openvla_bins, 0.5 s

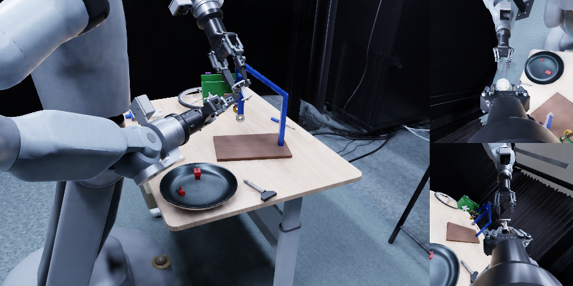R 45 -102 871, 68 -41 61, 48 -37 -79, 24. L 58 -147 899, 38 90 -19, -50 38 78, 48. Camera 628, -1 -87 -49

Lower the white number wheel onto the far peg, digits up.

123 131 124 128 128 128 62 128 128 128 128 128 128 88
